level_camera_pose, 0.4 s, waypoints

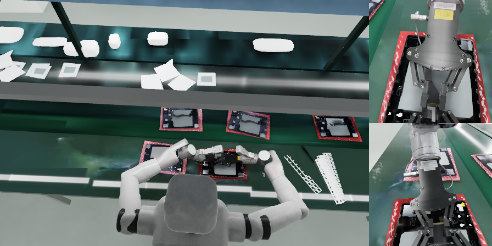R 228 1256 471, -93 34 9, 10 0 100, 17. L 212 1291 472, 72 69 6, 8 -1 -100, 15. Camera 1317, 1 87 50, 100 -2 0
R557814368407534509510500600017 L553823368572569506508499400015

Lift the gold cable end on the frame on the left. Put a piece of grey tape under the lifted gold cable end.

R557814368407534509510500600014 L553822368572570506508500400021
